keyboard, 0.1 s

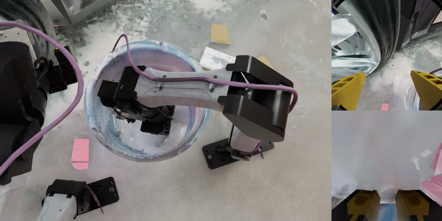R 7 741 167, 28 96 -7, 21 1 98, 23. L -250 501 241, -24 57 79, 95 -1 30, 94. Camera 796, 1 96 26, 100 -1 0

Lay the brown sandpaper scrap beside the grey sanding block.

R> f3 x1
